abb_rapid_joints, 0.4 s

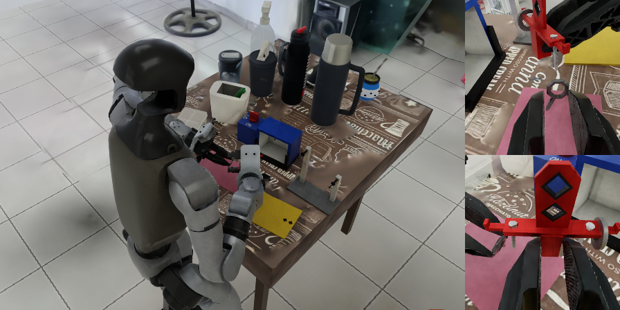R joints -6 -24 19 -36 17 38 23, 252 -4 81, 57 76 -32, 80 -61 -1, 14. L joints -60 76 -110 -20 -47 -33 10, 222 43 66, 47 -83 -31, -88 -47 -9, 17. Camera -240 -574 864, 43 56 -71, 79 -61 0
T_ROB_R: MoveAbsJ [-5.7,-24.0,18.7,-35.8,16.6,38.0,23.2], vmax, fine, tool0;
T_ROB_R: g_MoveTo 13.9;
T_ROB_L: MoveAbsJ [-60.4,75.8,-109.8,-19.7,-46.6,-33.2,10.0], vmax, fine, tool0;
T_ROB_L: g_MoveTo 16.8;

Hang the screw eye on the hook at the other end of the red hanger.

T_ROB_R: MoveAbsJ [-5.4,-23.5,19.5,-36.1,16.2,37.4,22.8], vmax, fine, tool0;
T_ROB_R: g_MoveTo 0.0;
T_ROB_L: MoveAbsJ [-43.3,71.5,-104.3,-19.8,-42.8,-45.9,23.4], vmax, fine, tool0;
T_ROB_L: g_MoveTo 12.8;
